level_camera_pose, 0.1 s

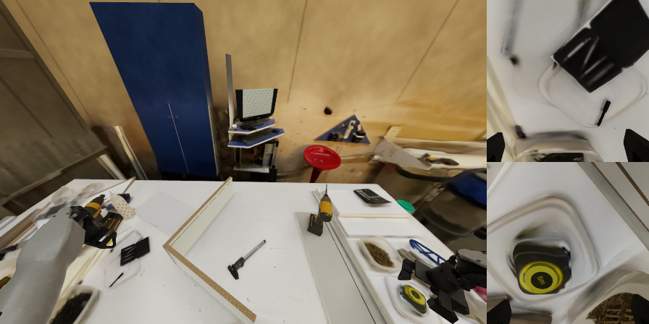R 625 648 135, 0 100 1, -70 0 72, 89. L -633 667 292, 0 100 0, 98 1 -20, 89. Base. Camera 821, 0 58 82, 100 0 0
R656662284500600501430500572089 L342667323500600500598501480089 B500500500

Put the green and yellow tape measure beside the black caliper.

R658662284500600501430500572090 L342667323499600500598501480089
